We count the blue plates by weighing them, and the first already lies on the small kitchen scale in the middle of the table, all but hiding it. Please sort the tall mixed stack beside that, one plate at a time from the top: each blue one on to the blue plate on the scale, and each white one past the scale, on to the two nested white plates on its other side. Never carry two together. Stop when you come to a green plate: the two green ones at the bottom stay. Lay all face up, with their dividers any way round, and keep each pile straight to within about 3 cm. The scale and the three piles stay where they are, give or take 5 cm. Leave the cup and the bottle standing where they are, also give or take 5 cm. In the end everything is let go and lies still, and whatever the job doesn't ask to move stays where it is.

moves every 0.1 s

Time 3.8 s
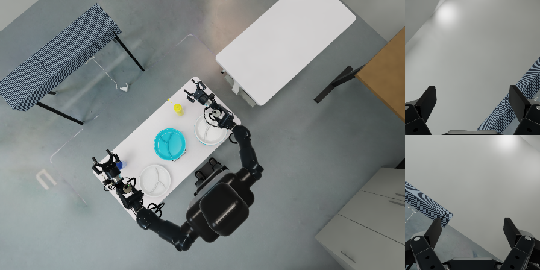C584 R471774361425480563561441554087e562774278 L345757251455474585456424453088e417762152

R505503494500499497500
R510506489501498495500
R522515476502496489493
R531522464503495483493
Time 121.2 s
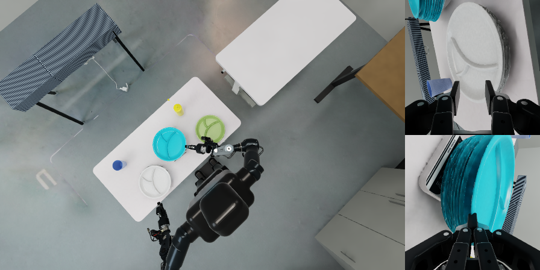C584 R464834260419557514443418509002e578788261 L418832155466558574476419553035e450739082

R496506500e492497507
R497500502
R499499503
R500499503
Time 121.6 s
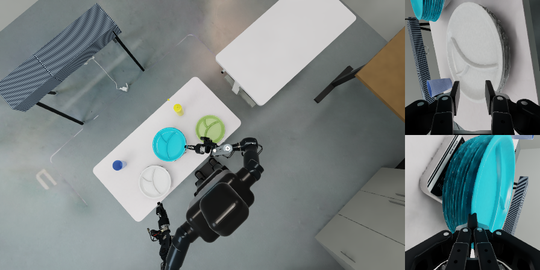C584 R464835260420558514443418508002e577788263 L418832155466558574476419553035e450739082

R500499502
R500499502
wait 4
R499499500500500500514
R499500500500500500509
R500500500500500500506
hold
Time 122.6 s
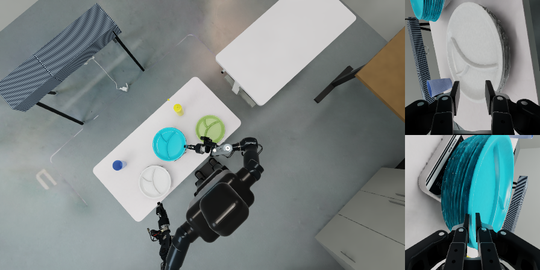C584 R463834261419558514443418508011e577787263 L418832155466558574476419553035e450739082

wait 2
R503498499
R505496499
R510492499500500500505
R514490499500500500505
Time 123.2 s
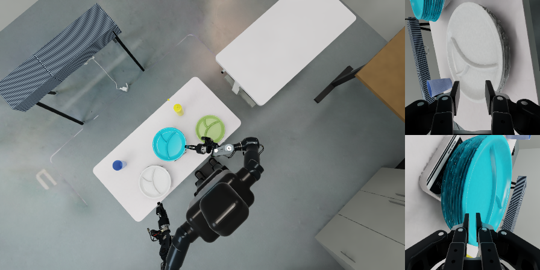C584 R466832260419557514444418508013e579786264 L418832155466558574476419553035e450739082

R519483501500500499515
R521476503500500499512e518479516
R521466509500500500526e518472521
R520461513501500500520
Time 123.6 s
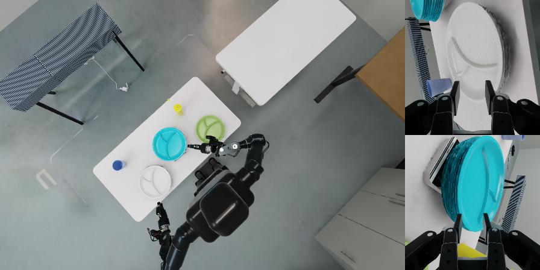C584 R474821262420558513443418510038e586778269 L418832155466558574476419553035e450739082

R516465515502500500523
R512472512501500500513
R508482508501500500511e506476514
R505488505501500500505e503479513
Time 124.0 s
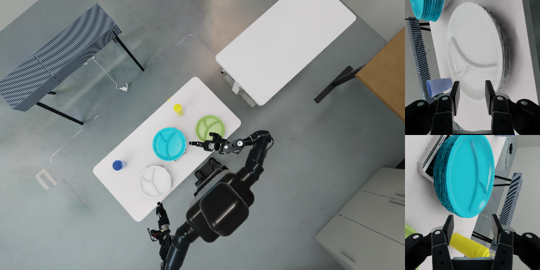C584 R478811265419558514443418509057e590770273 L418832155466558574476419553035e450739082

R503495503
R501498502
hold
hold
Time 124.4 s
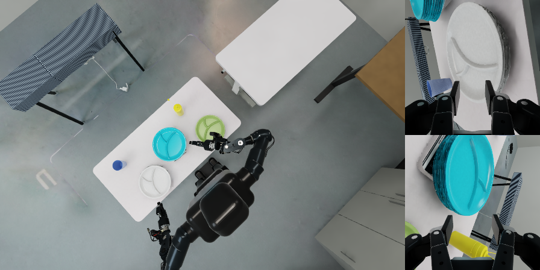C584 R479810266419558514443418509058e591768275 L418832155466558574476419553035e450739082

hold
hold
hold
hold
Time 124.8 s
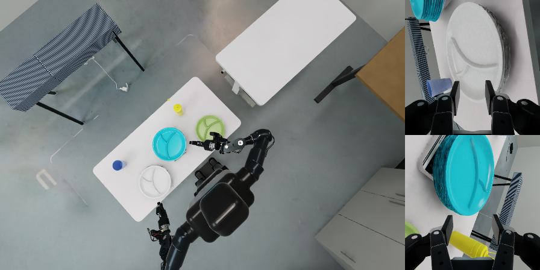C584 R479810266420558514443418509058e591768275 L418832155466558574476419553035e450739082

hold
hold
hold
hold
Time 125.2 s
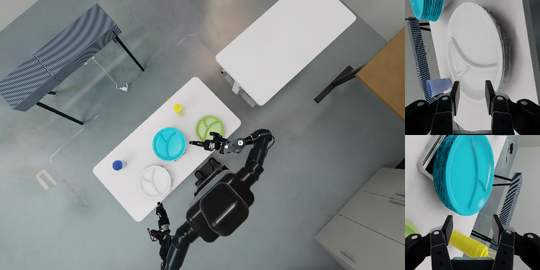C584 R479810266420558514443418509058e591768275 L418832155466558574476419553035e450739082

hold
hold
hold
hold
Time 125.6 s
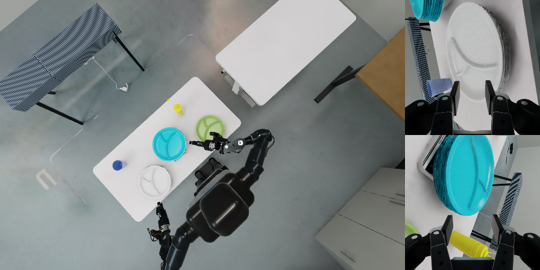C584 R479810266420558514443418509058e591768275 L418832155466558574476419553035e450739082

done
